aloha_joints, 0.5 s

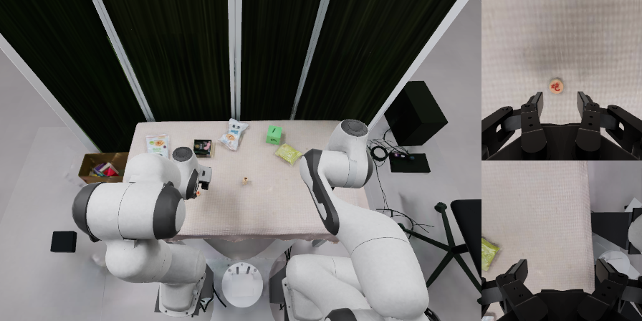R joints -1 -40 0 -154 -1 112 45, 323 -260 292, -3 -1 -100, -100 2 3, 85. L joints -1 -4 0 -166 1 162 45, 346 243 65, 0 1 -100, -100 3 0, 44. Camera -97 17 1191, 48 3 -88, 7 -100 1
[-0.013, -0.071, -0.008, -2.896, 0.011, 2.823, 0.789, 0.51, -0.016, -0.699, -0.008, -2.693, -0.020, 1.961, 0.788, 1.00]

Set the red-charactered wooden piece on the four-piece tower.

[-0.022, -0.011, -0.012, -2.878, -0.015, 2.866, 0.791, 0.52, -0.016, -0.699, -0.008, -2.693, -0.020, 1.961, 0.788, 1.00]
